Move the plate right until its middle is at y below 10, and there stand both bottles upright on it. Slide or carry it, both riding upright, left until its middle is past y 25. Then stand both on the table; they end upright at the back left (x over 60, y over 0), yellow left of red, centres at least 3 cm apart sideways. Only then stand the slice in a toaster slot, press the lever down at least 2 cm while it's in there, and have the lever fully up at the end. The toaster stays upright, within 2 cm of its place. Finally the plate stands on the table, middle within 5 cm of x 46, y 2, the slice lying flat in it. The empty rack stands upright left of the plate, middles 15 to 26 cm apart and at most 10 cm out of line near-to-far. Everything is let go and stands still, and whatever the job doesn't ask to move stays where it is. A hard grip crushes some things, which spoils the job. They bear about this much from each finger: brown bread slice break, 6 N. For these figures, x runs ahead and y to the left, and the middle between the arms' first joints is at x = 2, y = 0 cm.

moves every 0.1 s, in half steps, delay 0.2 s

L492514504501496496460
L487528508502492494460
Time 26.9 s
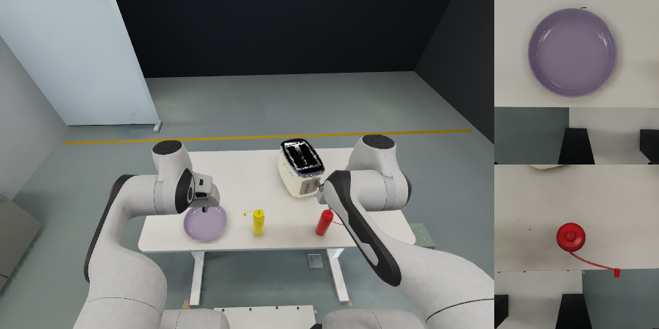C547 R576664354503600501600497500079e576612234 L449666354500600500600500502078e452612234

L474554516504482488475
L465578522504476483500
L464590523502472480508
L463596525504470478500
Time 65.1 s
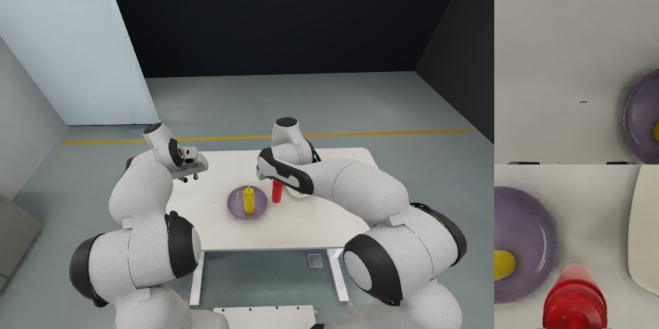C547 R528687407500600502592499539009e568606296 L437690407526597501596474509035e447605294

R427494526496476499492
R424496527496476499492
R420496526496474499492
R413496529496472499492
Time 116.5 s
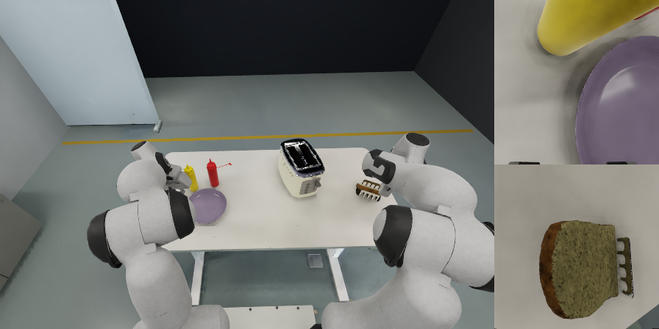C547 R642699406508599515550483585078e587607299 L416717410533594491591466477034e440615315

L504496491
L503496492
L503496492
L503496492
L505496493
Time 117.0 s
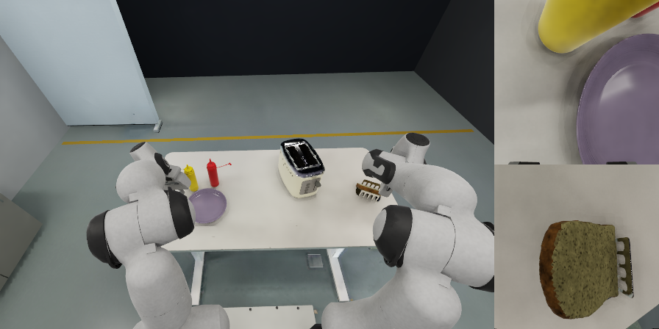C547 R642699406508599515550483585078e587607299 L416717409534594491591465477034e440615315

L503496495
L504498498
hold
hold
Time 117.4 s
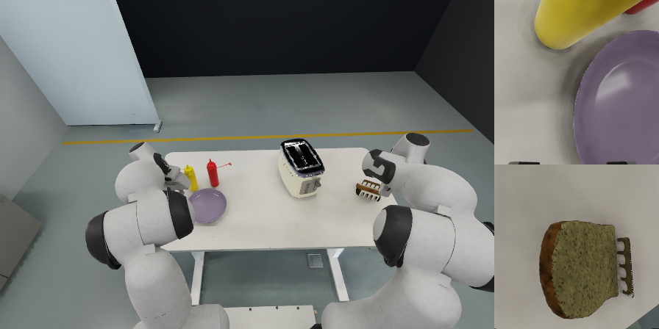C547 R642699406508599515550483585078e587607299 L417716408535593490590464476034e440614314

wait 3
L502510504
L508520506
L519546511
L527566517
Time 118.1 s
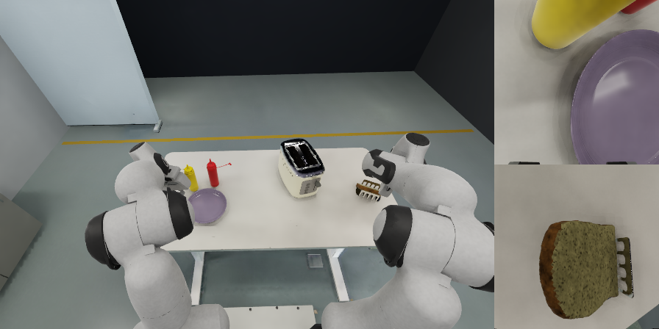C547 R642699406508599515550483585078e587607299 L417717408535593490590463476034e440614314

L522570521
L519574518
L514568518
L511560515
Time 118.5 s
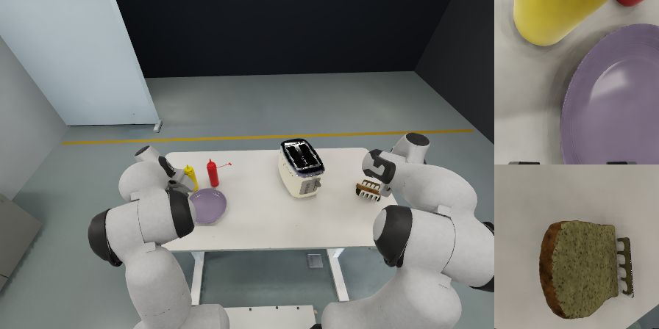C547 R642699406508599515550483585078e587607299 L421723408536592489589462476034e440615316

L510550514504500505500
L507538515504500505500
L505534513504500505500
L505532513505500503500
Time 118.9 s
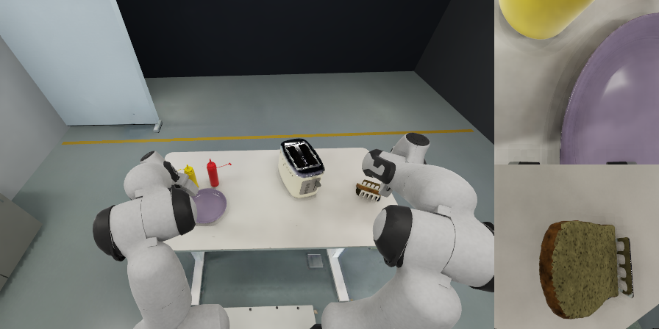C547 R642699406508599515550483585078e587607299 L423730408536592488589462477034e440617319

L505532513505500503500
L503532512
L501528513
L500522514
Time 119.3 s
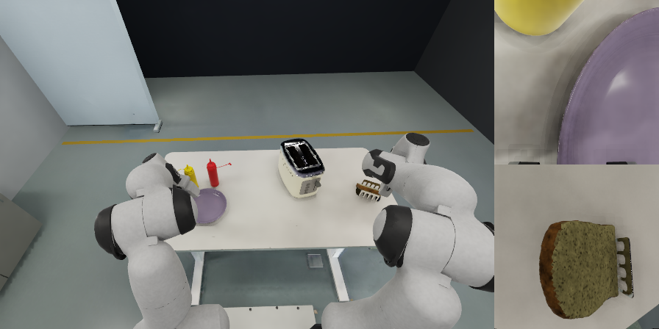C547 R642699406508599515550483585078e587607299 L424732408537592489589462477034e440618320

L498518516504498505500
L498516516504498505500
L500516514
L500516514
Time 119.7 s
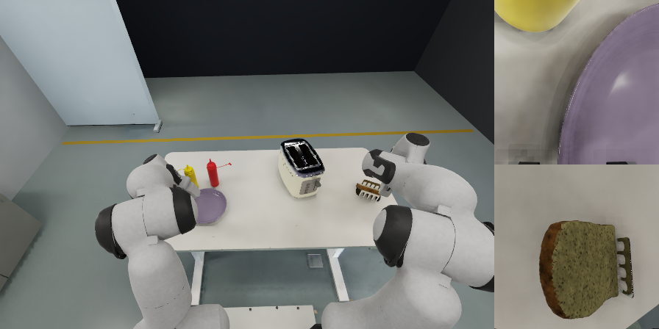C547 R642699406508599515550483585078e587607299 L424733408537592489589462477034e440618320

L499514512502500504465
L499512509500500503465
L497506505499500502481
L495504504500500500490
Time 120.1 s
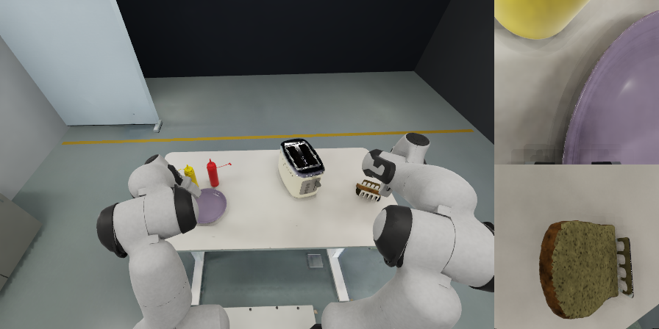C547 R642699406508599515550483585078e587607299 L425735409535593490590464476010e440619321

L495504504500500500490
L495504504500500500490
L497500505
L497498505
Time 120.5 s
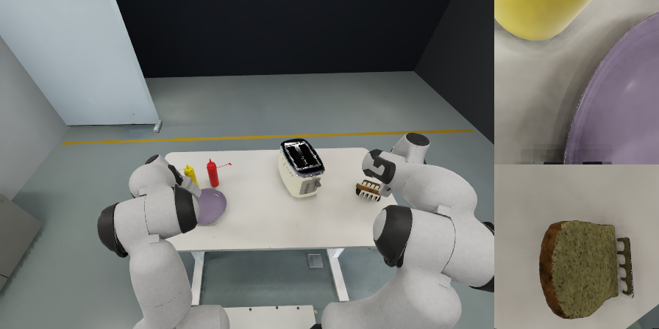C547 R642699406508599515550483585078e587607299 L425735409535593490590464476010e440619321

L498494503
L498492503
L499492502
L499492502
L499494502
L499494502
L499494502
L498494499
L498494499
L500496497
L501496496
L501498496
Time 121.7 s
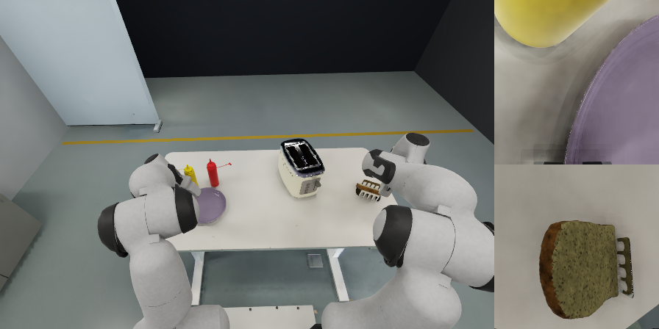C547 R642699406508599515550483585078e587607299 L424734410535593491590464476010e440619321

L501498496
L501498496
L501498496
hold
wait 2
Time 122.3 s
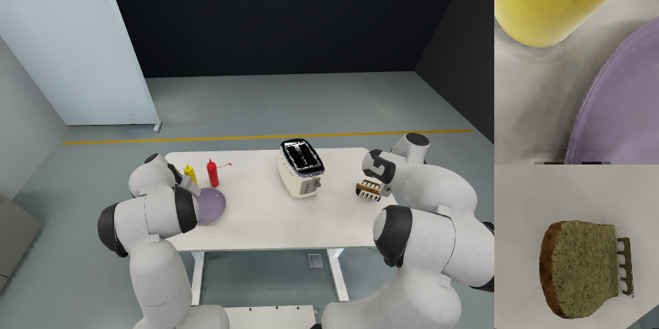C547 R642699406508599515550483585078e587607299 L424734410535593491590464476009e441619321

hold
L509500494
L519500491
L547500482
L575500475
L597498464
L608498459
L587498464505494503491
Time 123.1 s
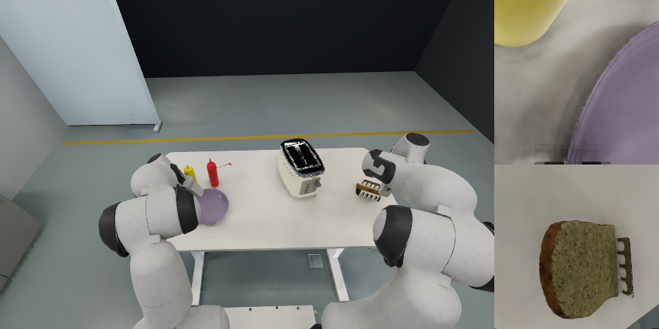C547 R642699406508599515550483585078e587607299 L429734409536593489589462475009e442618321

L586498463505492503491
L586498463506492502491
L573498466506492502491
L582498465506492502491
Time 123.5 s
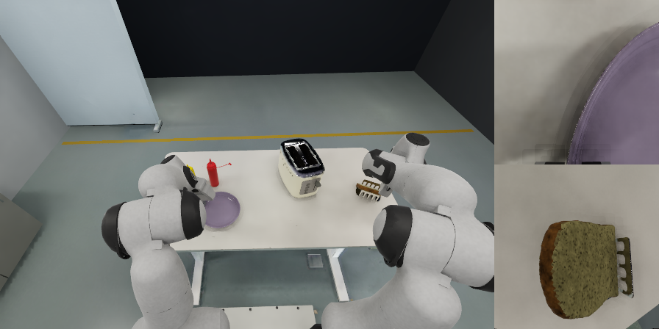C547 R642699406508599515550483585078e587607299 L444734404535593486589463474009e446615317

L587498464506492502491
L575498468506492502491
L582498465507492500491
L584498465507490500491
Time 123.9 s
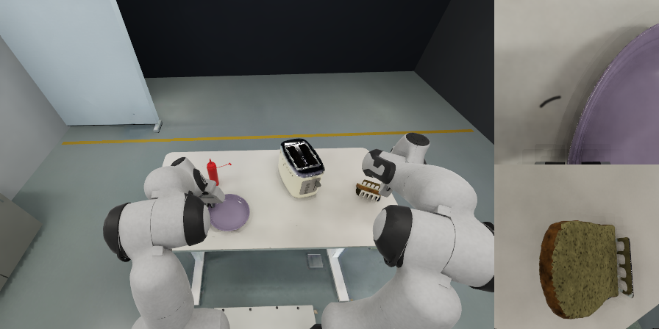C547 R642699406508599515550483585078e587607299 L454734401535593486589463474009e449613314

L573498466506490502492
L579500465506492502492
L579498465506492502492
L572500468506492502492
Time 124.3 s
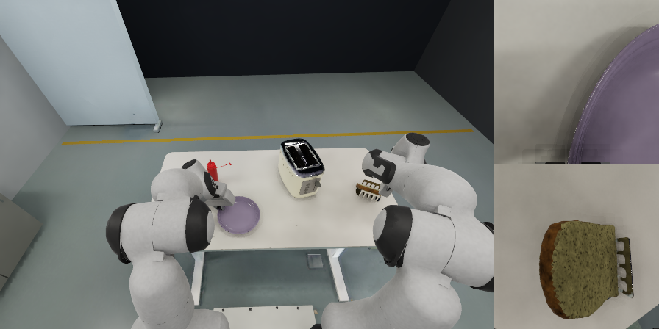C547 R642699406508599515550483585078e587607299 L467734397535593487589463474008e452612311

L564500469504492501492
L554500472504490501492
L545500475506490499492
L538502478507492500492
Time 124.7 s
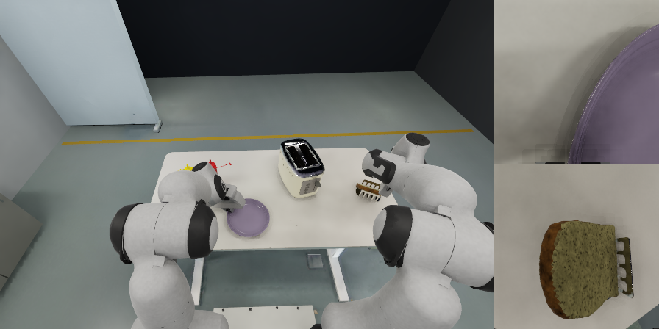C547 R642699406508599515550483585078e587607299 L476734394534593486589463474008e454611309

L531502481506492502492
L527502483506492502492
L526502484506492502492
L524502483506492502492
